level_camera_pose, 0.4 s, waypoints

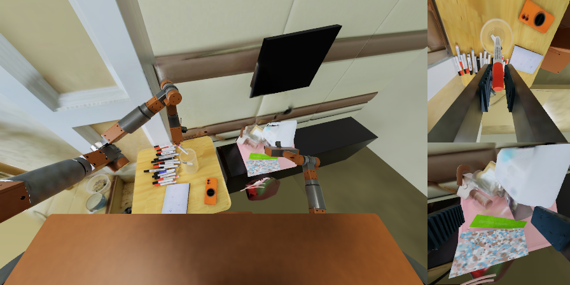R 395 744 538, 1 68 73, 100 1 -1, 88. L -184 560 447, -7 100 -6, 31 -4 -95, 14. Base. Camera 883, 1 79 62, 100 -1 0
R599686385501568573600501499088 L454640362493600494531496405014 B500500500

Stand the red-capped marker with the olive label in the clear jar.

L461666364484598485529490405000
